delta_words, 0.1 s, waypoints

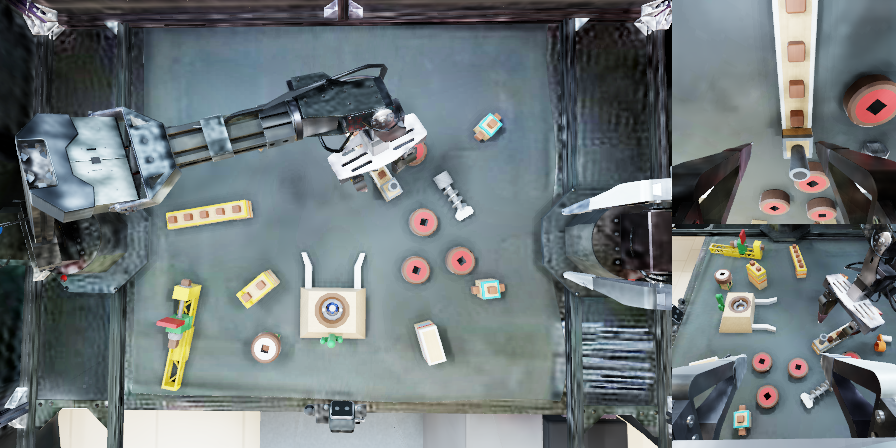R 257 391 -4, -78 63 0, 0 -1 100, 61. L 65 640 111, 11 97 -23, 88 1 47, 53. Camera 700, -2 100 4, 100 2 0

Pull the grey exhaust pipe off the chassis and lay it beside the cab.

R right 0 tipaway 0 L right 6 down 18 away 6 tipnear 1 ccw 3 close 1
